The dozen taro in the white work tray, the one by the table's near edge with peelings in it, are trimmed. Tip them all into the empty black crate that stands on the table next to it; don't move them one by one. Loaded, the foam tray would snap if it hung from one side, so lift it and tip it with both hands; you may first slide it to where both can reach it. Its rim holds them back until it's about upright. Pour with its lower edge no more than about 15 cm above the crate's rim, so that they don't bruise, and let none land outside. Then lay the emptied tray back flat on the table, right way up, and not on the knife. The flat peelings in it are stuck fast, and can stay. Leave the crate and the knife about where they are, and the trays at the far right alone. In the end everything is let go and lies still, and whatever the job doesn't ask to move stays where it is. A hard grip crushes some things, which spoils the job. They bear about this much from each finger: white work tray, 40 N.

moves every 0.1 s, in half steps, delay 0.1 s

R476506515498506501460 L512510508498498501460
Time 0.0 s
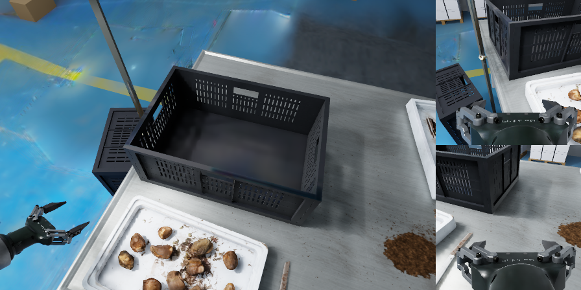C556 R594681253500556583600492506102e524654137 L402679317547558567583497444102e351635176

R451514532494510501460 L525518515495494503460
R440510537495508503460 L529514515495496503460e474508530
R442506536496508502469 L530510513497496503470e469500532
R439510535496510502481 L528518509495494504482
R427512538495510503491e465500496 L535518508494494501491
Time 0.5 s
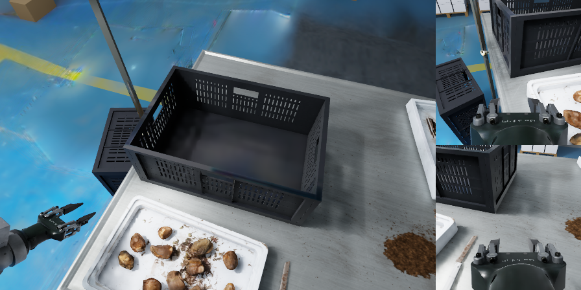C556 R582685260508561579600494495045e519655136 L407684320541563566586497450046e347637182

R448506526496506502500e486492489 L524508509e473502532
R444508522496504502500 L523508507496496502500e466492536
R440516523495510503500 L525518502494496505500
R420516528493510503500e596384427 L534516502495496503500
R437520512490504502500e586410452 L523508502e456482549
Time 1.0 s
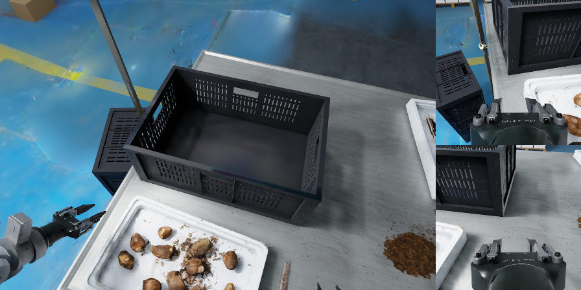C556 R570687267516563576599495484044e521648132 L413688322536567565589497454044e342639191

R431518512492502502500 L522510499495496503500e457482551
R432516516492508502500 L522516496494494505500
R415516522493508503500e575470509 L531514495495496503500
R438510513495504503500 L522508496e472490548
R438510513495504504500 L518508496496496502500e477496546
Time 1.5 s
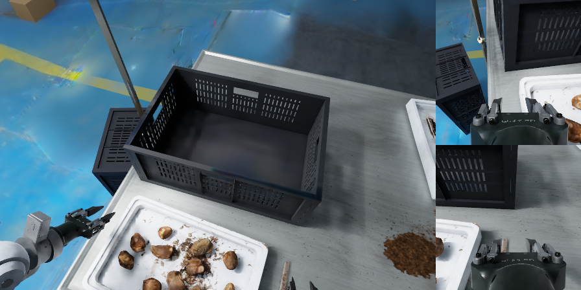C556 R555691270519569570597495478044e537638128 L418691322532570564591497458044e335638202

R436512514495510503500e542516529 L518512492494494505500
R421512515495508503500 L527512487493496503500
R438506513 L521506493496498502500
R448506511497504503500e517524527 L515506493498498501500
R459506506496506502500e519524531 L512506492498496501500e485494540
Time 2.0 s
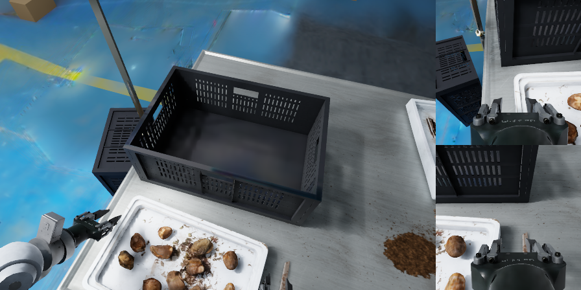C556 R543695272525572565595494469044e542643134 L421694320527574562593498463044e332640211

R455502508499502503500 L514504491496496502500e480488547
R465504505499504503500 L512502492
R473504504e515516524 L511500495
R476502505499502503500e531506525 L505502497498498501500e484486536
R482500504 L504500498e479478549
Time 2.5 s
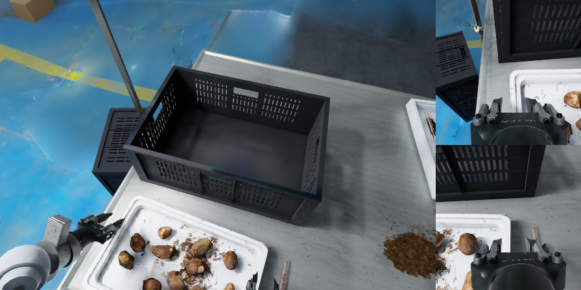C556 R535696273526574562594495466044e545648140 L423696318524576561594498465044e330638218

R485500505500500500500 L505498497
R487500501e528502522 L506500495
R486502502498502501500e537500527 L505500497e485482540
R487502501 L504500500500498500500e482474552
R488500503
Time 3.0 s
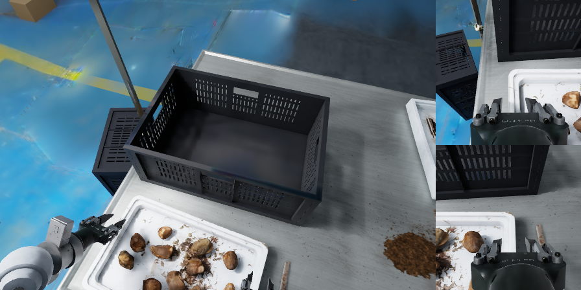C556 R532696273527574562594495465044e550648144 L424696318523576561594499466044e326634226

R496500502e523496516
Re524496513 Le494492516
Le494492516
hold
hold
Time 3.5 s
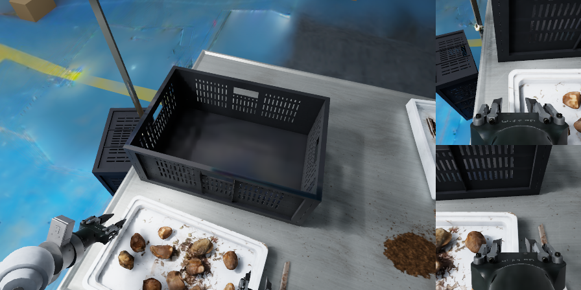C556 R531696273527574562594495466044e553649147 L424696318523576561594499466044e325633231

hold
R499522498495502503500 L502522499495500503500
R499538498491502504500 L502538499491500504500
R499542498491502504500e524506528 L496544502489500505500e500500547
R500524500e543492531 L495528503493500503500e490478555
R504520500495498498500 L492520506497500503500
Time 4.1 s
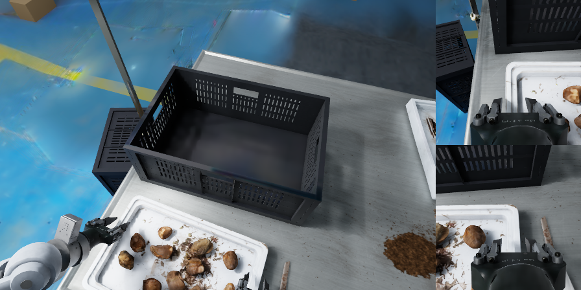C556 R531703273525578557593496464044e555649150 L425702318522580556594498465044e326634236

R502522499494498501500 L498524501495500503500
R502522499495500503500e532492527 L498524501495500503500e498492534
R500518500e541488532 L496520502e495482542
R504512500497500499500 L493516503497500503500
R502514499496500500500 L496516500
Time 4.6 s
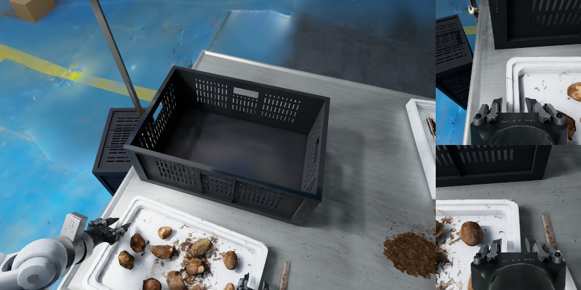C556 R531707273524580555593496465044e562647155 L425707317521582553594498465044e325631243

R501512502e525492526 L495512503497498503500e500492524
R498514501496500502500e532488527 L496516500e498488529
R504512498 L495512504
R504506500497500499460 L496510502498500501460
R502502499497500499460 L495504504498500501460
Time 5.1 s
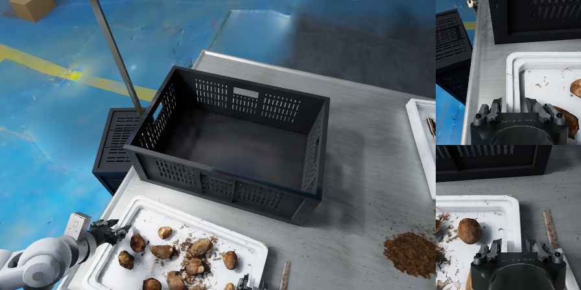C556 R531710273524582553594495465033e566646159 L425710317520583552594499466032e326631247

R498500501500500500468 L495502503500500500468
R498500501500500500474e506496504 L498502501500500500474
R500500500500500500474e506494504 L498502501500500500474
R500500500500500500474 L498500501500500500474
hold
